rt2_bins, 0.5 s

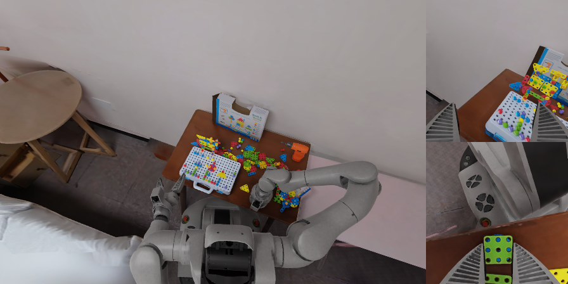R 301 -181 19, 0 0 -100, 47 88 0, 41. L 354 264 190, 93 0 -36, 12 -94 31, 119. Camera -106 44 1260, 54 2 -84, 5 -100 1

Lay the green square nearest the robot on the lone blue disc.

0 130 127 139 128 127 126 133 128 128 128 128 128 128 2
